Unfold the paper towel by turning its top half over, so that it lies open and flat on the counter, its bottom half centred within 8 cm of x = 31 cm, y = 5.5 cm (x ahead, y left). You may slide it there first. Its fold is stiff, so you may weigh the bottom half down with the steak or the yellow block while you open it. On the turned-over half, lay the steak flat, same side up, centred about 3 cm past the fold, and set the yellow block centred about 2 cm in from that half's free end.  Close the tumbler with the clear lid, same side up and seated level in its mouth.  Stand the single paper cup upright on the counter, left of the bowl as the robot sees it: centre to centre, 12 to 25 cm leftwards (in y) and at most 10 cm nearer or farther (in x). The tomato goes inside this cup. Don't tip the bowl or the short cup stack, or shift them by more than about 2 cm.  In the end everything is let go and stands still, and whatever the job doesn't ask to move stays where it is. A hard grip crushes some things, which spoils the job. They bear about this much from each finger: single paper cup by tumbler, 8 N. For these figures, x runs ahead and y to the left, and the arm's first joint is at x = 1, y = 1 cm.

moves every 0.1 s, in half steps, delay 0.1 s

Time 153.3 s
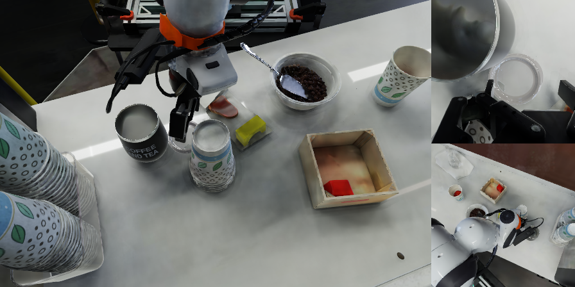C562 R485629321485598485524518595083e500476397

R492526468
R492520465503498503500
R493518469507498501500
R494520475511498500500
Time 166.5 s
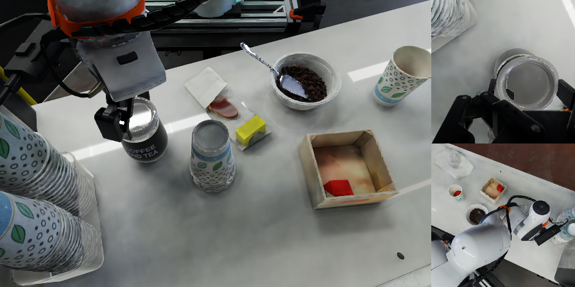C562 R465605312488599501524502597077e493472406

hold
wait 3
R499502501
R499506501
R499510501
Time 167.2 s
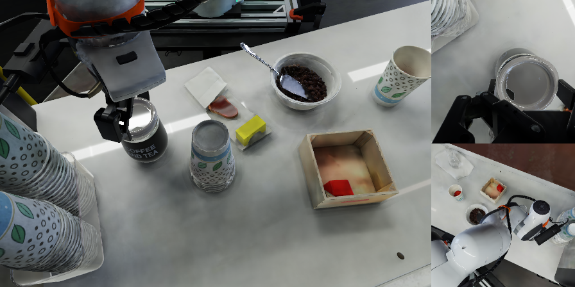C562 R465604311488599501524502597077e493472406

R499512501
R499514501
R500514500
R499514499
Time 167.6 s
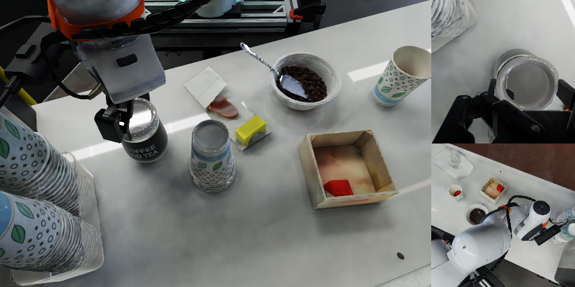C562 R465605312488599502525501597077e493473405

R498516496
R498512496
R498510496
R498508496
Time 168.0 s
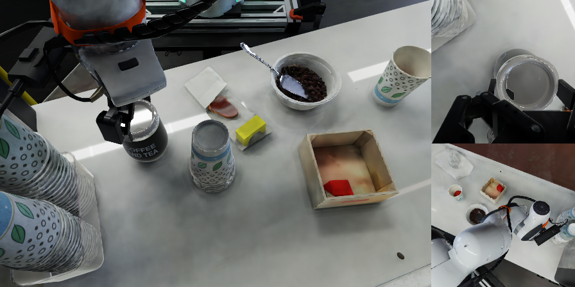C562 R465607312488599502525501597077e493473405

R498506496
R498506496
R499504499
R499504499
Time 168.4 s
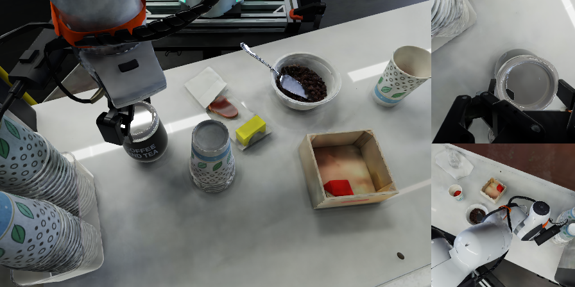C562 R465607312488599502525501597077e493473404

hold
hold
hold
R500502500500498500514
R501502501500498500506
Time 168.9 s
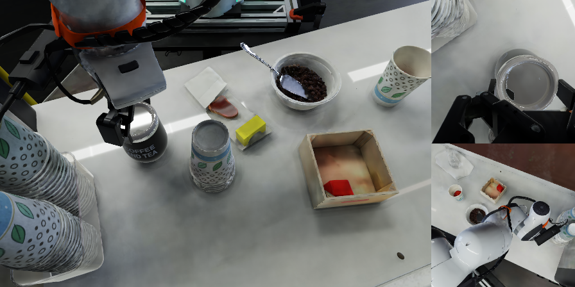C562 R465607311488599502525501597077e493473404

R501502501501498499506
hold
hold
hold
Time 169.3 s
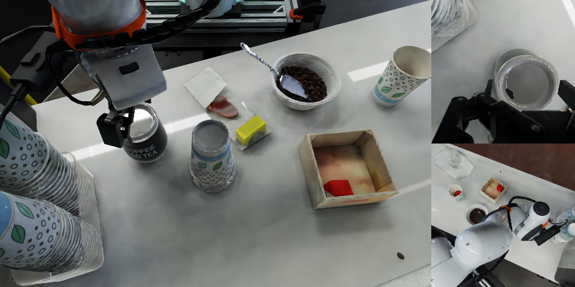C562 R465608311489599502524501597083e493473403

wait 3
R500496500
R500478500
R499462501
R506446505
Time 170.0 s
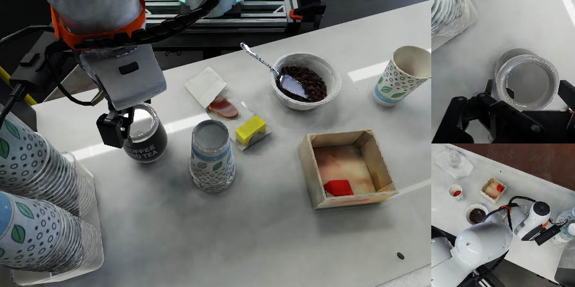C562 R465607311489599502524501597083e493473404

R512434514
R535434530
R555438544
R561450552
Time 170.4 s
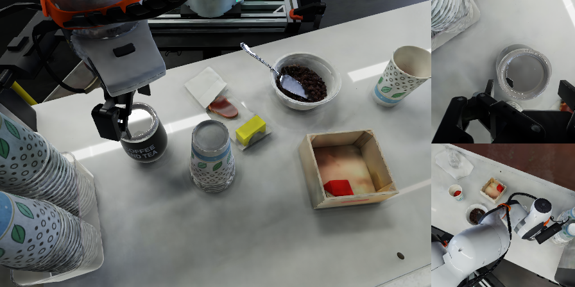C562 R468599311490600502523501597083e493471410

R570458560
R574462567502504504500
R579462571500504506500
R557470559500504506500
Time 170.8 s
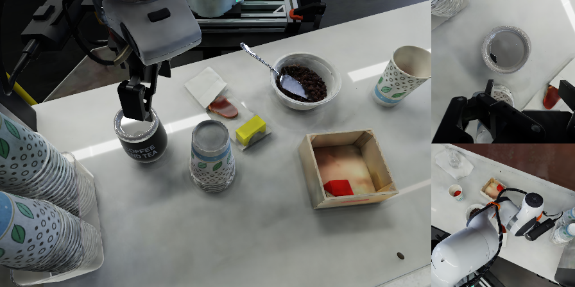C562 R478594316490600502523500597083e494469417

R556470561
R557468562
R567466566
R553472555
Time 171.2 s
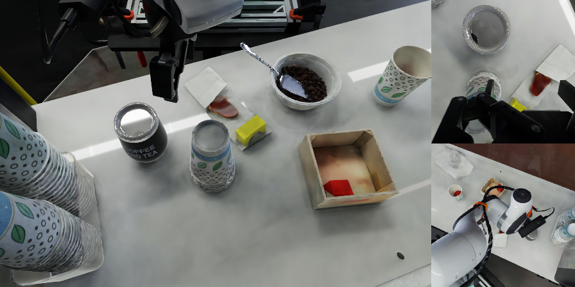C562 R488590322490599502523500597083e494468426

R553470555
R548472554
R548474554
R547476550
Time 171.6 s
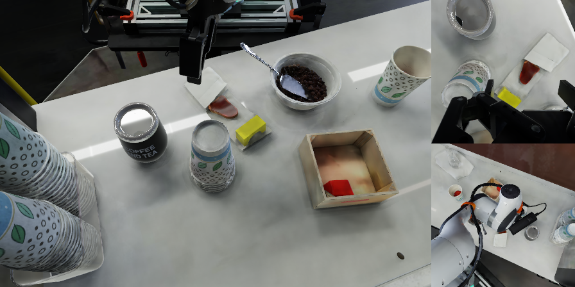C562 R497586328489599502523500597083e494468433

R538480544
R531484540
R525486535
R522488532
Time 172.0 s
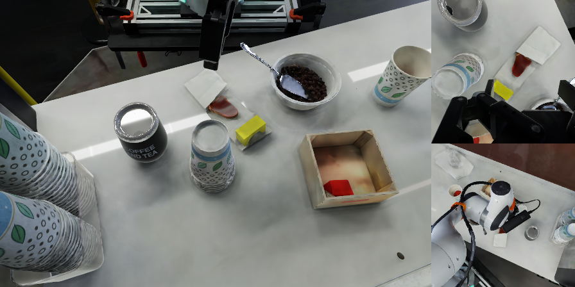C562 R502583331488599502522501597083e494468438

R521490531
R521492531
R519492529
R519492529
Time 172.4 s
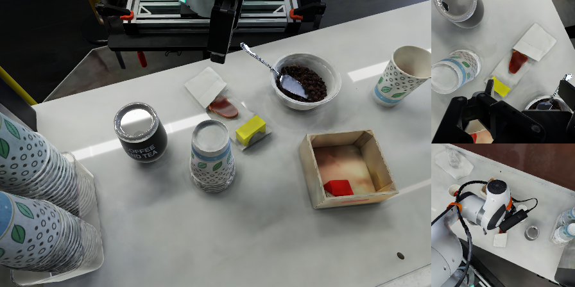C562 R505582333488599502522501597083e494468440

R516492526
R512494522
R508496521
R506498520
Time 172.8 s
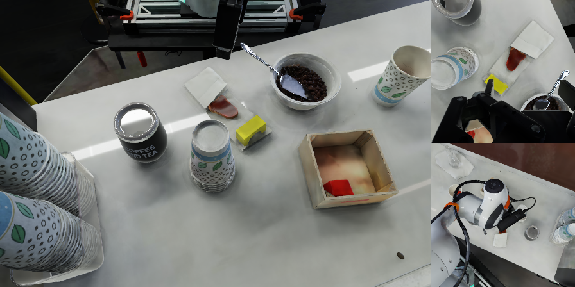C562 R506581334488599502522501597083e493468441

R505500518
R505500518
R503498517
R500498511
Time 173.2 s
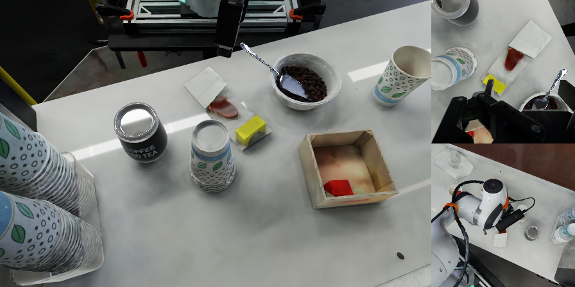C562 R507581335488599502524501597083e493469442

R497498506
R496500502
R496500499
R497502497
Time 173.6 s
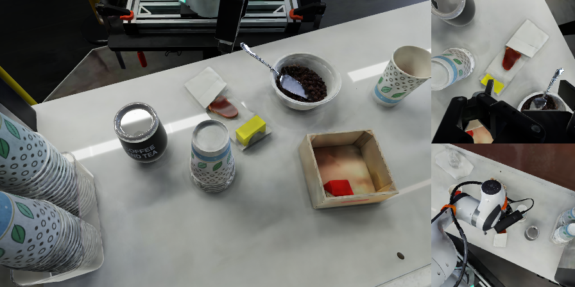C562 R507581337489599502525501597083e492469444

R498500496
R498500496
R498500496
R498500496
R498500496
R498500496
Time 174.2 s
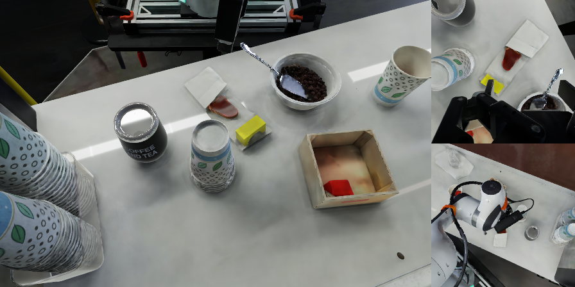C562 R507581337488599502525501597083e492469444

hold
hold
hold
hold
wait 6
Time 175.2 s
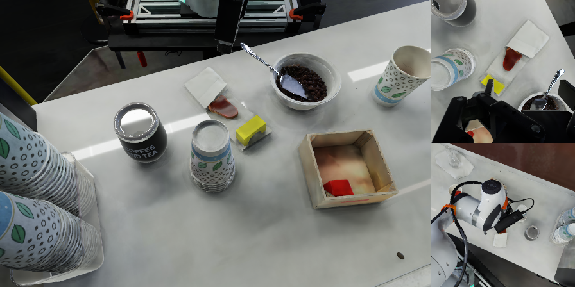C562 R507581337488599502524501597083e492469444

hold
hold
hold
hold
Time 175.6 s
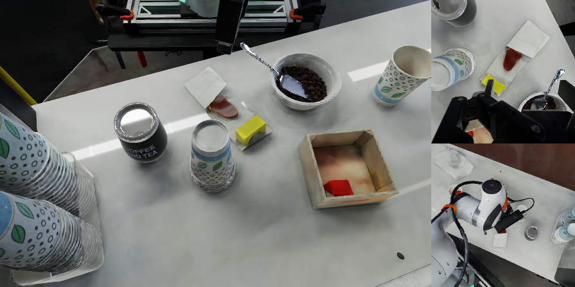C562 R507581336488599502524501597083e492469443

hold
hold
hold
hold
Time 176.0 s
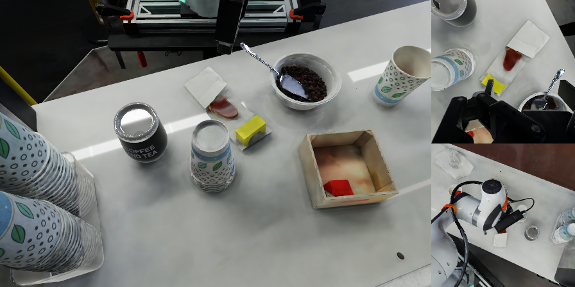C562 R507581336488599502524501597083e492469443

hold
hold
hold
hold
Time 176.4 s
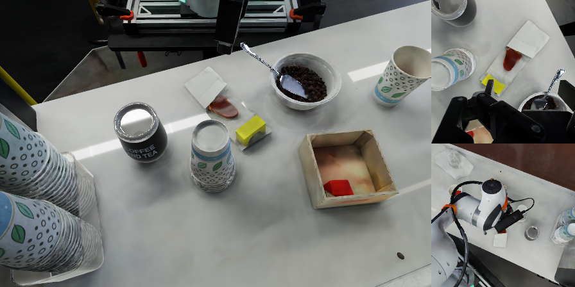C562 R507581336488599502524501597083e492469443

done
